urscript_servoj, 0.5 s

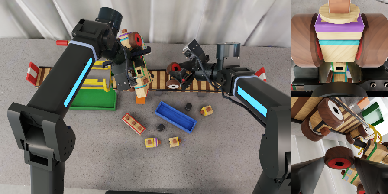R joints 3 124 76 -5 -47 -21, 480 -100 180, 37 74 -55, -73 61 32, 51. L joints -16 137 123 -62 27 161, 479 27 214, 7 -51 -86, -2 -86 51, 31. Camera 150 3 845, 33 1 -94, -1 -100 -1
servoj([0.0466, 2.1564, 1.3284, -0.0923, -0.8172, -0.3676]) # right
rq_move(98) # right
servoj([-0.2873, 2.3925, 2.1495, -1.0749, 0.4726, 2.8038]) # left
rq_move(160) # left

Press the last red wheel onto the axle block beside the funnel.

servoj([0.0938, 2.0515, 1.2217, 0.0112, -0.9836, -0.3422]) # right
rq_move(222) # right
rq_move(255) # left
